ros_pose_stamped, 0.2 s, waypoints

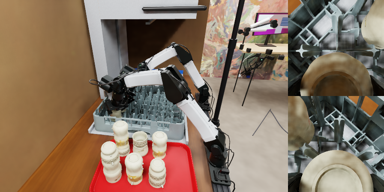R 515 -41 100, 44 48 -76, 74 -68 0, 73. L 515 65 106, 31 -32 -89, -71 -71 0, 68. Camera 207 764 624, 17 -85 -49, -98 -19 -2
right_pose: {position: {x: 0.5146, y: -0.0409, z: 0.0995}, orientation: {x: -0.859, y: -0.377, z: -0.319, w: 0.139}}
right_gripper: {position: 0.0729}
left_pose: {position: {x: 0.5150, y: 0.0648, z: 0.1056}, orientation: {x: 0.899, y: -0.373, z: 0.212, w: 0.090}}
left_gripper: {position: 0.0677}

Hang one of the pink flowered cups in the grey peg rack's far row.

right_pose: {position: {x: 0.5158, y: -0.0411, z: 0.1018}, orientation: {x: -0.858, y: -0.377, z: -0.322, w: 0.137}}
right_gripper: {position: 0.0938}
left_pose: {position: {x: 0.5149, y: 0.0648, z: 0.1056}, orientation: {x: 0.899, y: -0.373, z: 0.212, w: 0.091}}
left_gripper: {position: 0.0875}
